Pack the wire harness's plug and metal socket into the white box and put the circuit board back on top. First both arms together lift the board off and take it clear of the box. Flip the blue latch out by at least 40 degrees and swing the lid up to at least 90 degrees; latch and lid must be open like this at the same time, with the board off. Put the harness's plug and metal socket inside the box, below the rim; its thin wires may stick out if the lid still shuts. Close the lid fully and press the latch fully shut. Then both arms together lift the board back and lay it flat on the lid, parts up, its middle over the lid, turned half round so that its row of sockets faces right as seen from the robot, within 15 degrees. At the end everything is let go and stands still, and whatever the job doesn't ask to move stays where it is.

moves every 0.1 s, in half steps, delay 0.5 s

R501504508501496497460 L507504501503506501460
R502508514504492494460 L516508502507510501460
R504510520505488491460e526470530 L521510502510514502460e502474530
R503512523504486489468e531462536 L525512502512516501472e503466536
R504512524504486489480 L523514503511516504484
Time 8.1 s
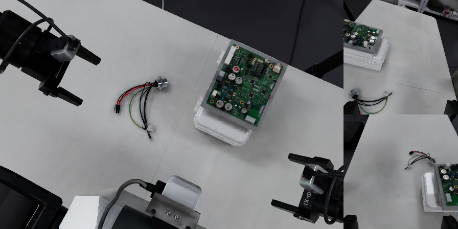C581 R558711250423558527540510591087e600679171 L462707300579548461471473408087e386675265

R504512524505486491493 L523514503511516504495
R504512524504486489500e518478540 L523512503512516503500
R504512524504486489500e520470539 L525512502512516501500e512472536
R506512524504486489500 L527512501512516501500e513466538
R504512524505488491500 L521514504511516504500
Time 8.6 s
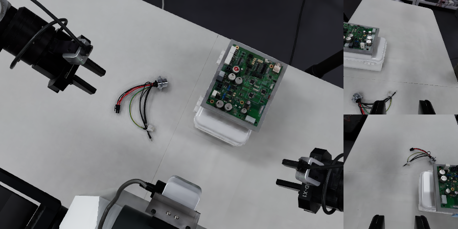C581 R559714255425563522530504595023e604675178 L467710300573552456461480410027e387672271

R502510523505486491500 L524512505512516503500
R502510523505486491500e509480540 L526512504512516501500e523486532
R504512524505486491500e511474539 L525512502512518501500e522480534
R509512525504488489500 L522512506511516504500
R504512524504486489500 L524512505512516503500
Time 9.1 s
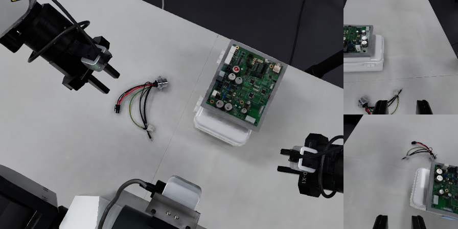C581 R560717261429569515518497598023e607672188 L473713300565559452448488415027e392669279

R502512525504486489500 L527512501512516501500
R504512524505486491500e501482537 L527512501512516501500e526484528
R504510524505486491500e503476536 L526512504512516501500e526478530
R507510525506488489500 L522512506512516503500
R504512524506486489500 L524512505512516501500
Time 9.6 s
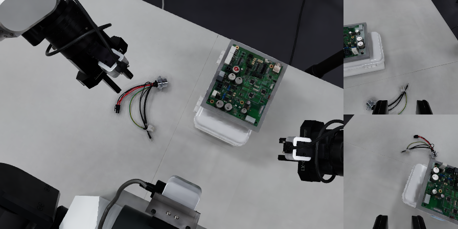C581 R561720267433574509505492600023e608670198 L479717301556566450436495423027e398667287

R503512523504486489500 L525512502510516502500
R504512524505486491500e496482537 L526512504510516502500e533486525
R504512524505486491500e496476537 L526512504512518501500e531480526
R507510525504488489500 L522512506512516503500
R502510525504486489500 L526512504512516503500
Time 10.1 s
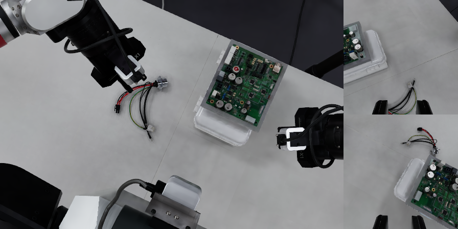C581 R562723273440580505491487599023e607668207 L486720302547572449426502433027e405666293

R503512523504486489500 L525512502512516501500
R504512524505486491500e492484532 L526512504512516501500e535484520
R504512524505486491500e493478534 L525512502510516502500e535480520
R507510525506488489500 L524510505512516503500
R505512526504488489500 L526512504512516503500
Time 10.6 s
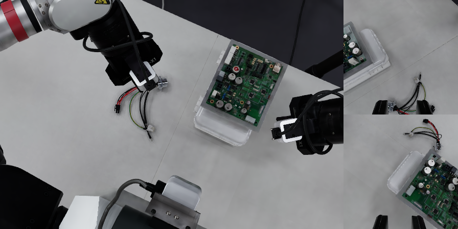C581 R563726279446584501478484596023e605666216 L492723303538578451416506445027e414665298

R504512524504486489500 L525514502512516501500
R504510524504486489500 L525514502512516501500e537484514
R504510524505486491500e487482530 L525512502511516504500e540480515
R504512524505486491500e487478530 L525510507511516504500
R507512525504488489500 L526512504512518501500
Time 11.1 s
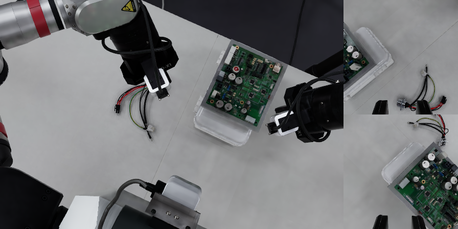C581 R565730286454589499465483592023e602664224 L499727303529584454409509459027e423664302

R504510524506486489500 L525514502512518501500
R506510524506486489500 L525512502512516501500e539484509
R506512524504486489500 L524512505512516503500e539478509
R504512524504486489500 L524512505512516503500
R504510524505488491500e482484528 L526512504512516501500
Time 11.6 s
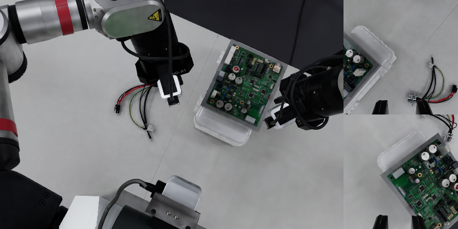C581 R566733292462592497452482586023e598662232 L505730304521589459404511474027e432662304

R504510524505488491500e482482528 L526512504510516502500
R507510525504486489500 L526512504511516504500
R504512524504486489500 L526514504512516503500e542484501
R506512524504488489500 L523512503512516501500e539480500
R506510524504486489500 L522510506512516503500
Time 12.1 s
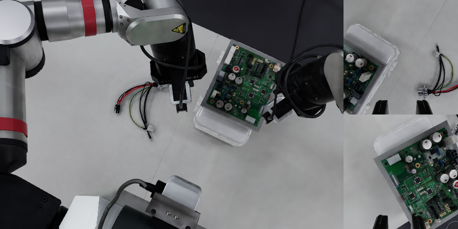C581 R567736298470596498439483578023e593662238 L512733305514593466401511490027e442660306

R505510526506486489500 L526512504512516503500
R505510526507486490500 L525514502512518501500
R505512526505486491500 L523514503510516502500
R505506515502494495500e483490516 L514506502505508502500
R502504514504494494500e486488513 L514506502507510501500e526484495
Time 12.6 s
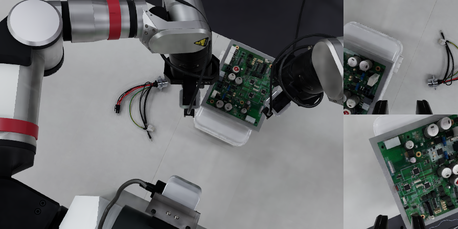C581 R568739305480598498429486569023e587661244 L518737306507596475401509505027e451659305

R508506518505490491500 L518510505510512502500e531484495
R502508514504492494500 L517506503508510503500
R505506515502494495500 L514506502507510501500
R505506517503492492500 L512508503507510501500
R503506516503492492500 L514508502507510501500
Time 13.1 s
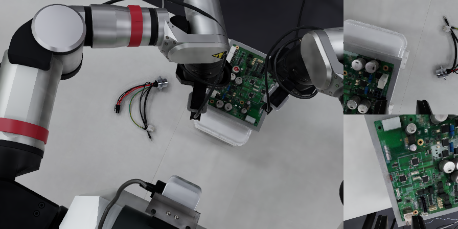C581 R569741310486599501421489561023e582661249 L523740306503598482402507518027e459659304

R502504510502494495500 L511504504504506500500
R504502509503496497500 L510504502504506500500
R505504511503494497500 L511506504505506502500
R503504512502494495500 L512506501505508502500e521490493
R503504512502494495500 L510504502504506500500e519488494
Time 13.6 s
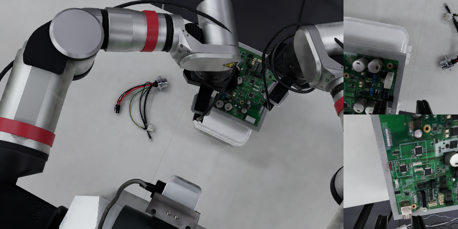C581 R570743314492600503416492554023e578661251 L527742307500599488404503527027e465657302

R502502510503494497500 L508502503504506500500
R502502510 L507504501504506500500
R501502508501496497500 L507504501504504500500
R501502508 L508504503503504501500
R503502507501496497500 L508504503503504501500
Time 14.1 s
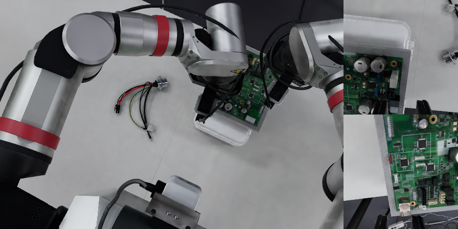C581 R570744316495600504413494550023e575662253 L529743307499600492405502532027e469657301

R502502505503496497500 L504502500
R502500505 L503502501503504501500
R502502505501498497500 L503502503
R502502505 L505502502503504501500
R501500506501496497500 L505502502504504500500
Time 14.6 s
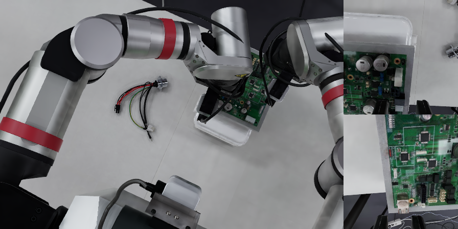C581 R571745318497600505412495547023e572663254 L531744307498600495407501536027e472657299

R502500505 L503502501
R502500504 L503502501
R502502505501498497500 L504502500503502501500
R501502506 L505502502e513492494
R501500506501498497500 L505502502503504501500
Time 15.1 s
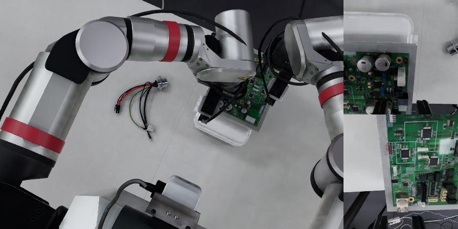C581 R571745319499600506411496545023e570663255 L532744308498600497408499539027e473657299

R503500507503498497500 L506502504
R502500505 L504502500
hold
hold
hold
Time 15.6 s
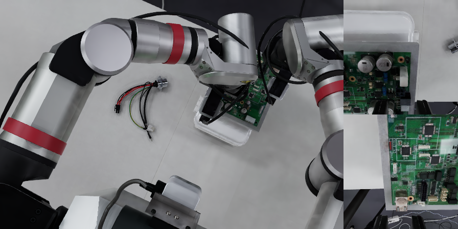C581 R571746320500600506410497543023e569664255 L533745308497600499409498540027e475656298

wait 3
R498506501 L498506501
R498514501 L498514501500502500500
R497514499 L497514499
R497512497 L497512499
R497512499 L497512499
R499514498 L497514499
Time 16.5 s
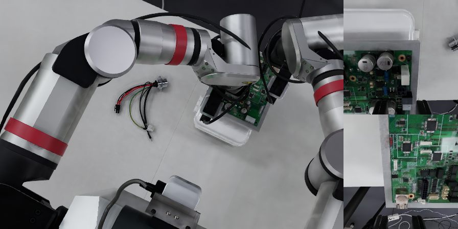C581 R571746321501600508410498543023e568664256 L534745308497600499409498541027e476656297

R499514498 L499512498
R497510497 L500508500
R497508497 L498508501
R497510499 L498508501
R499510498 L497510499
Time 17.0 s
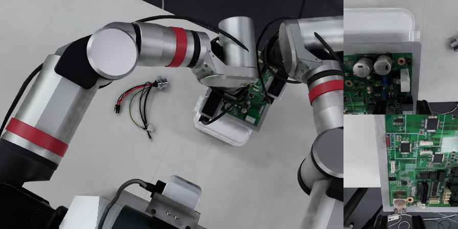C581 R571749321501600508409498542023e565665256 L534748308497600499409498542027e476658297

R497508499 L499508498
R499508498 L497508499
R496508500 L498508501
R497508499 L498508501
R497508499 L500506500
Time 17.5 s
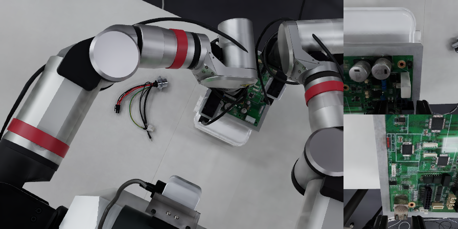C581 R571751321502600507409498542023e563667257 L534750308497600499409498542027e477659296

R497508499 L500506500
R497508497 L498506501
R497506497 L497508499
R497506499 L497508499
R497508499e481506502 L497508499
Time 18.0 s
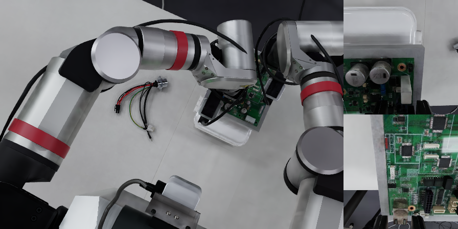C581 R571752321502600508409498542023e560668257 L534752308497600499409498542027e477660296

R497508499 L498506501
R502504499498500501478 L500504500501500502473
R500500500498500501478 L500502500500500500473
R498500501498500501486 L497502499500500500487
R498500501498500501486 L497502499500500500488
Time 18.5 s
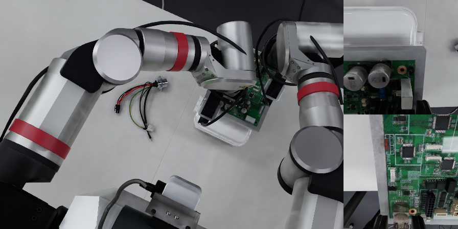C581 R570754321501600508410498543023e558669257 L534753308497600499409498542027e477661296

R498500501498500501485 L500502500500500500488
L500502500500500500488
L498502501
L498500501
L500500500
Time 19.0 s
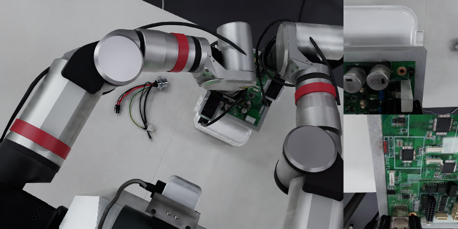C581 R571754321501600508409498542016e557669257 L534753308497600500409498542013e477661295

L500502500
R497492499 L497492499
R497482497500502500490 L496484500
R494476496502506499490 L494476501500504500490
R492474492504508498490e604466478 L491474500500508500490
R492476486505510498490e629462469 L487476499500510500490
R493470488508510494490e661448464 L489476500501512497490
R492468486512512493490e689430462 L487478501501512497490
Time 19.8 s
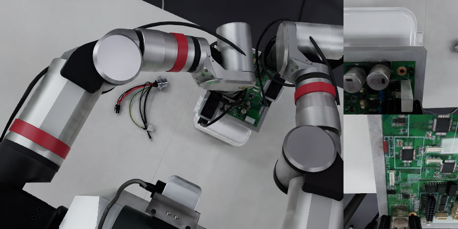C581 R570753320501600506410498543016e555670258 L533753307497600499409498542013e476660296

R491476480512512493490e708414461 L484484498499514498490
R486484469513518494490e721408457 L482488495498516501490
R484482463515522494490e729404454 L480490494498516501490
R480482461519522494490e738402449 L479492492500516500490
R479484457521522493490e748400447 L479494492500516500490
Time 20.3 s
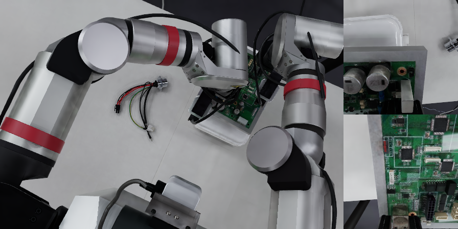C581 R567749318500600501413499549016e549672258 L529748308497600500413497549013e472656299

R479482452523526492490e755396444 L476496491498516501490
R477482447525530491490e761394442 L474498492497514503490
R477482447528526490490e768392438 L476498491499514503490
R474484441530528489490e774392438 L476500491499516503490
R471484439532530488490e780390435 L474500490497516503490
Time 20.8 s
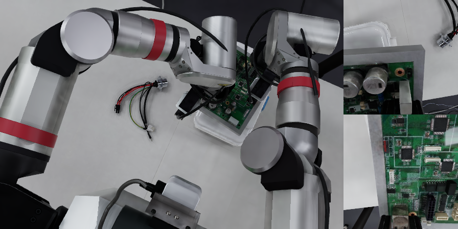C581 R563748315499600496417501556016e547672258 L524746308499600501420498560013e466654302

R468484433534534487490e783388434 L474500490497514503490
R469484435539528489490e792388432 L474502492499512503490
R470484432541530489490e798386432 L476500491498514501490
R463484422543534488490e800386431 L472502491497514503490
R463484422544534487490e806384430 L474502490499514503490
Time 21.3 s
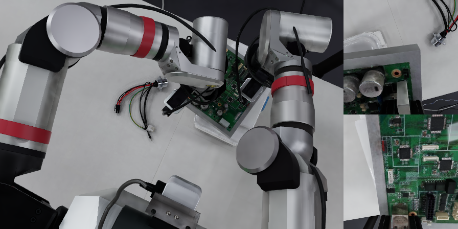C581 R559748312499599489425507566017e545672258 L519745307499600501429498570014e462652304

R461484417546536486490e810384431 L473504488499514503490
R459484413548536485490e814384429 L471504489498512505490
R458482409551538486490e817382430 L471502489498512505490
R455482408553536487490e823382429 L474502490497512503490e479506503
R455482404555538487490e826382430 L474502490499512503490e477506503
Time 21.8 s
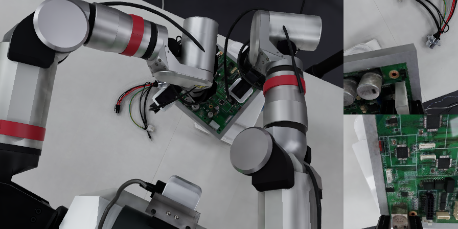C581 R555748309499599484430511570017e543672258 L515745306500600501437499578015e457651305

R448482396554542485490e826382432 L468504488498512505490
R447482395557540486490e831380432 L470504487498512505490
R446482393559542485490e834380433 L474502490500510504490
R440482384559546485490e832380434 L468504488498510505490
R438482385563540483490e834378435 L468504488498510505490
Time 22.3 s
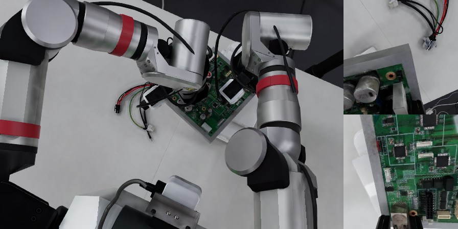C581 R551748306500598480436516575018e541672258 L511745305500600501445499584016e453650306

R437482381564542482490e835378437 L471504489500510504490
R431482373564546481490e834378440 L468506486498512505490
R439480381567538479490e834374440 L475504489498508505490
R437480377568540476490e835374442 L478502490498506505490
R437480377568540476490e834372444 L478504490498504505490
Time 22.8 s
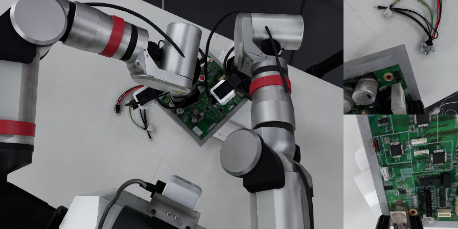C581 R548748304499597476440518578018e539673258 L507745304500600501453499588016e449650306

R440480378568540476490e834370444 L482504493e489508500
R440480378568540476490e834370444 L482504495
R440480378568540476490e834368444 L482504495
R440480378568540476490e834368444 L482504495
R440480378568540476490e832366445 L482504495
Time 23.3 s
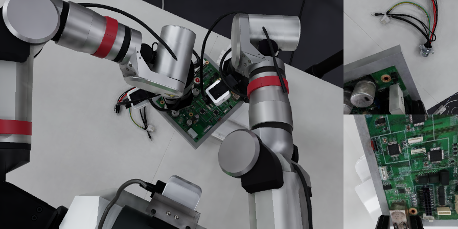C581 R545749302497597474443520580018e539673258 L504745302500600501459499591017e447650307

R440480378568540476490e832366445 L482504495
R440480378568540476490e832366445 L482504495
R440480378568540476490e833364447 L482504495
R440480378568540476490e833364447 L482504495
R440480378568540476490e833364447 L482504495
R440480378568540476490e833362447 L482504495
R440480378568540476490e833362447 L482504495
R500500500500500500490 L500500500500500500490
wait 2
R504500500
R504500500
R504500500
R504500500
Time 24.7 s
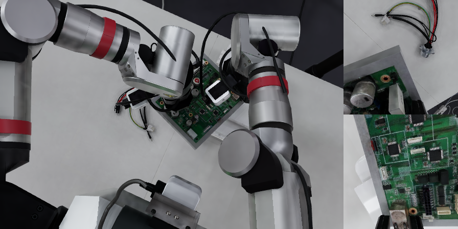C581 R545749302497597474443520580018e539673258 L504746302500600501459499591017e446651307

R504500500
R504500500
R503500503500498500490e508494503
R504498505500492500490e520482506
R504496505499484503490e532470512
R502492504498480505490e546458515
R498488501499480507490e550452513
R496488495501482506490e551450510
R495490493500488504490e538462507
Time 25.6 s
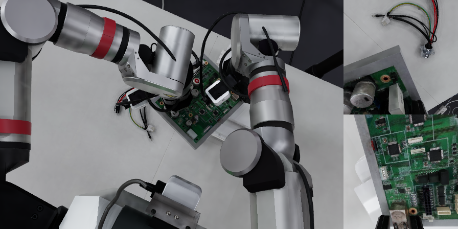C581 R545749302497596474442520579018e541670258 L504745302500600501459499591017e446651307

R494494496499494503490e507490501
R495498498
R495500498
R495500498
R497500497
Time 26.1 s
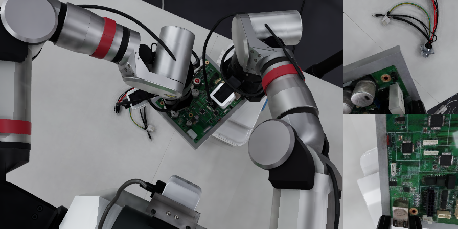C581 R546747302497596473430517569016e550663260 L504745302500600501459499591017e446651307

R497500497
hold
hold
hold
R498498495503504501490
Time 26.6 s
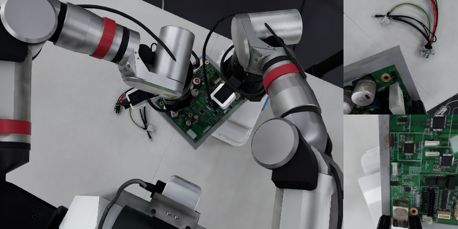C581 R545747302497596473429517569016e551661261 L504745302500600501459499591017e446651307

R498498490504508500490
R501496487506510499490
R500496485506512499490
R500496480507514501490e559476485
R498496481509514500490e560484482
R497500488507508501490
